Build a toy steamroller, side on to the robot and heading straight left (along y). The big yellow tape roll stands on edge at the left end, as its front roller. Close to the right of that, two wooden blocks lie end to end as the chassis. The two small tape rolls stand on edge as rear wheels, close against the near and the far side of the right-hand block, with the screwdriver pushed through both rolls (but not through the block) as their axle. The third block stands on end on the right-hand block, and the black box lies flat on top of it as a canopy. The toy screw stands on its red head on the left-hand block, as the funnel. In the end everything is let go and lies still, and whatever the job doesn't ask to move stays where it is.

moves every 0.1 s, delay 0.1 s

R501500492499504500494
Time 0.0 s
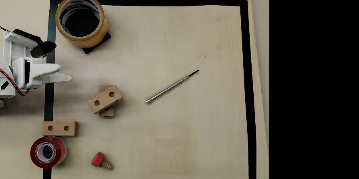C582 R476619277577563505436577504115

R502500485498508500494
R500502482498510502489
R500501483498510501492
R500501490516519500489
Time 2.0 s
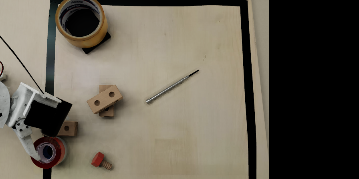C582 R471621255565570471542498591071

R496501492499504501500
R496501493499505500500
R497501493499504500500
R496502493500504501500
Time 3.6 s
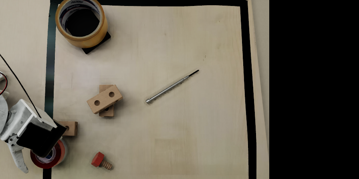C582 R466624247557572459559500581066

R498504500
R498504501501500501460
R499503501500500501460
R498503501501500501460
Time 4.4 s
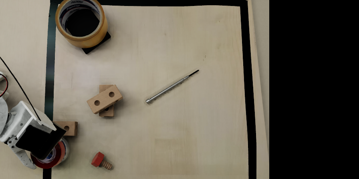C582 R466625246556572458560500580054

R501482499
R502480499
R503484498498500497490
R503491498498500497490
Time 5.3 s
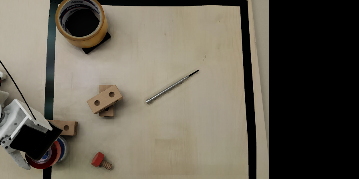C582 R465620247555573459560500580054

R501497499
R501498500
hold
hold
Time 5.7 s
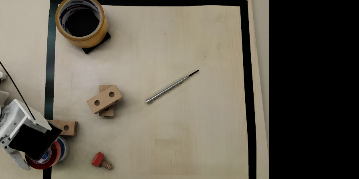C582 R465620246556572459560500580054

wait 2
R512499500497493501490
R525497500494485502490
R530498500492483502490
R530501501492484503490
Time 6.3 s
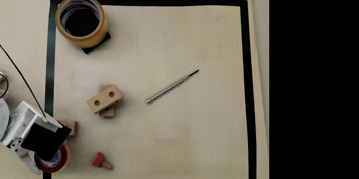C582 R471619245559571461550506586054

R517502502482475511490
R505501502471466517490
R501501501469465518490
R500502502470466518490
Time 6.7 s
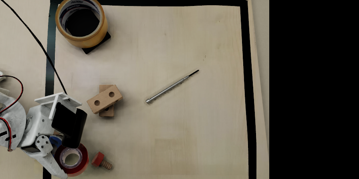C582 R477619245561570463508541591054

R500502501469466518490
R500502501469466518490
R499502501469466518490
R499502502469466519490
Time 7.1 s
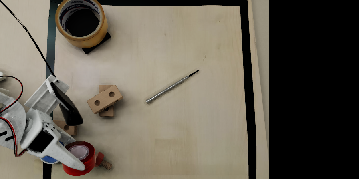C582 R478618245562569463451571551054

R499502501470467519490
R499502500470468519490
R498502500470467519490
R498503500470467520490
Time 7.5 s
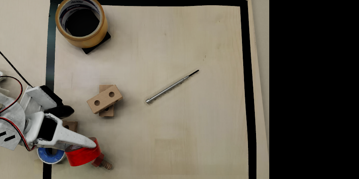C582 R478618246562569462422560483054

R499503500471467520490
R499502500471467519490
R499501500470467519490
R500501499470466519490
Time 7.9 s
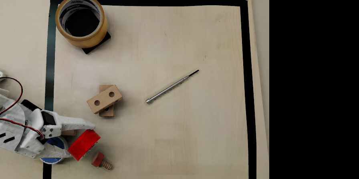C582 R478618246562569461436515425054

R513501498480475511490
R526502498489484504490
R534502498491484502490
R535504501491484502490
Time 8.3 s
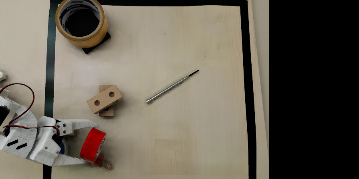C582 R484619244563568463463484408054

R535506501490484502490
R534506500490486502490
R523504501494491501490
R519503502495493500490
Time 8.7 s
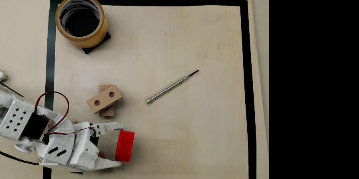C582 R497622243567566467483471406054

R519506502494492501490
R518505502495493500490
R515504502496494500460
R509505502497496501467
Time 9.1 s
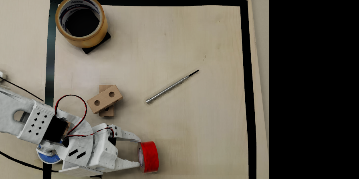C582 R504622242571563468491463407026

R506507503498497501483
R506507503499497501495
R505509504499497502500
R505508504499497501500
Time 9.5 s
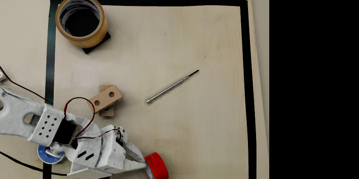C582 R507624242571563468494461408000

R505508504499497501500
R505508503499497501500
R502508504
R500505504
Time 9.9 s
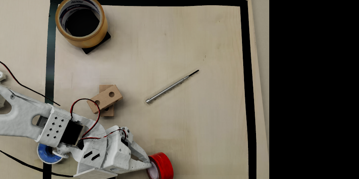C582 R509626241572562469496459409000

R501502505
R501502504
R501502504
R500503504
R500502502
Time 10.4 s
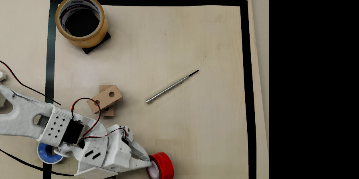C582 R509626242572562469497459409000

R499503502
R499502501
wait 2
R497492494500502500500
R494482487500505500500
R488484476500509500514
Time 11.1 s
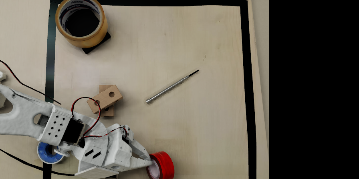C582 R509625242572562470497459409000

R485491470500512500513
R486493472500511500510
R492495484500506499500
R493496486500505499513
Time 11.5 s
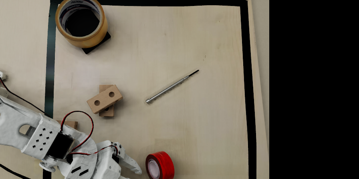C582 R504622234567563462487459410012

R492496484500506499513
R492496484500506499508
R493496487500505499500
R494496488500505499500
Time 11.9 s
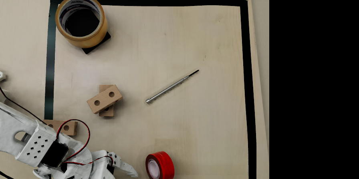C582 R502622230565563458482459411024

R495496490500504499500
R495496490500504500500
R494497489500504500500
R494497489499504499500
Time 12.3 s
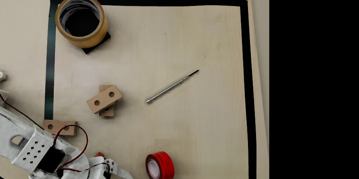C582 R500621227563563456478459411024

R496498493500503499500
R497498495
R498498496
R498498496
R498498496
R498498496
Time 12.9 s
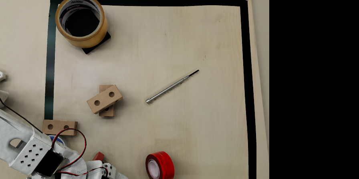C582 R499621225563563454477459412024

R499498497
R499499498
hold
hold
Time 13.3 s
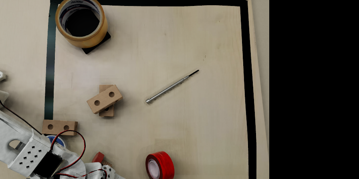C582 R499621225562563453475459412024

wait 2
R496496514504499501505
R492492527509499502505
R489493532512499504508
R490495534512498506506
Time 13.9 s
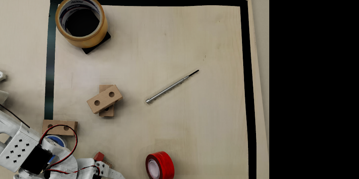C582 R496617229562565456474464410029

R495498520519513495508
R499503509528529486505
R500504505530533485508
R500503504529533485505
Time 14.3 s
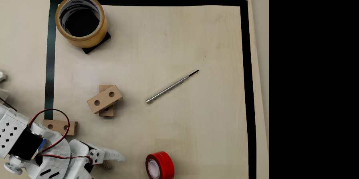C582 R494615235559571462447499415038

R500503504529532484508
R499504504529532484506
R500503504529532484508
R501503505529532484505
